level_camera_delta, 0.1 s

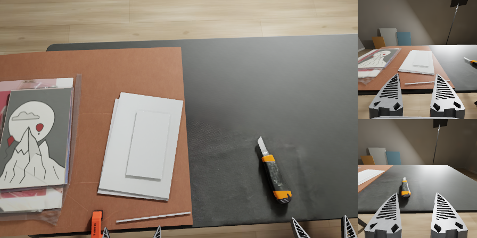R 365 709 -38, -3 45 89, 100 -1 4, 119. L -102 711 -61, -3 46 89, 100 1 3, 119. Base. Camera 785, 2 95 31, 100 -2 0

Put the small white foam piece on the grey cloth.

R500500500 L500500500500500500499 B509504499
